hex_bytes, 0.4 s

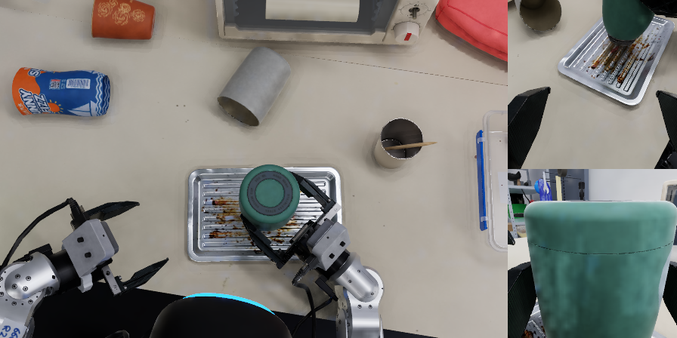R 19 845 174, -72 -22 66, 68 0 74, 78. L -141 852 127, 80 40 45, 48 1 -88, 81. Camera 940, 0 97 25, 100 0 0

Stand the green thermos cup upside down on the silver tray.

7868087E08008008008C5800800800800800800000
